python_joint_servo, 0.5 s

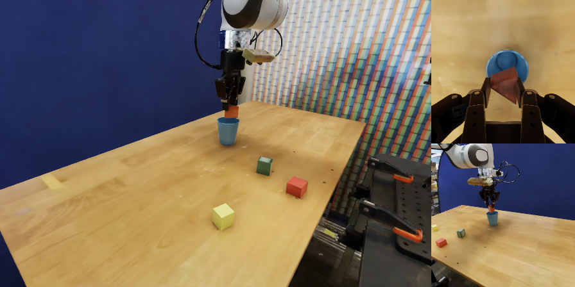R joints 9 26 -8 -110 8 137 -7, 631 15 135, 1 3 -100, 3 -100 -3, 37. Camera 230 592 327, 56 -71 -42, -78 -63 3
arm.servo_j([0.150, 0.447, -0.142, -1.921, 0.139, 2.389, -0.117])
arm.gripper.move(0.037)

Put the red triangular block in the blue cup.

arm.servo_j([0.165, 0.479, -0.159, -1.884, 0.115, 2.365, -0.083])
arm.gripper.move(0.000)
